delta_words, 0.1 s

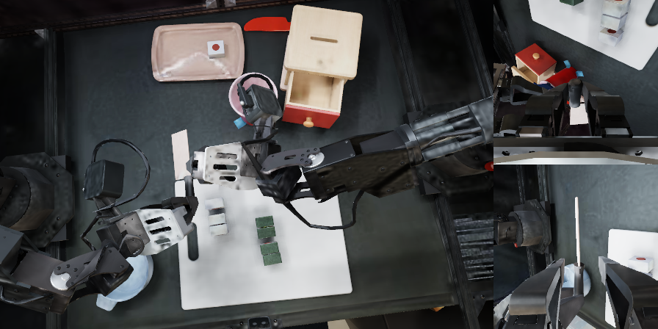R -81 508 98, -73 66 19, 68 72 9, 37. L -105 524 36, 45 75 47, -80 58 -15, 18. Camera 714, -1 98 19, 100 1 0

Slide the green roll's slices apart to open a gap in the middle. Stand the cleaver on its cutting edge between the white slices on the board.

R left 14 down 8 away 1 tipaway 0 close 1 L right 0 close 18
